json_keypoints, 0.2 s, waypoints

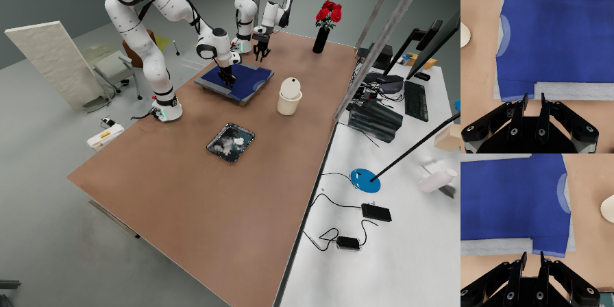R 281 -219 149, 1 24 -97, 100 -9 -1, 35. L 307 190 143, -5 -26 -96, -100 5 3, 35. Camera 850 -1146 862, -31 50 -81, 86 51 -2
{"right": {"points": [279.2, -248.0, 265.4, 253.1, -216.6, 149.2, 308.3, -221.7, 148.6]}, "left": {"points": [312.0, 221.5, 258.2, 278.9, 191.1, 143.6, 334.1, 188.5, 141.7]}}

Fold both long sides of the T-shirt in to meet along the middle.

{"right": {"points": [277.8, -244.0, 233.9, 253.0, -212.2, 117.6, 308.0, -217.5, 117.5]}, "left": {"points": [317.7, 216.8, 231.4, 287.9, 188.8, 115.2, 343.5, 186.7, 114.8]}}
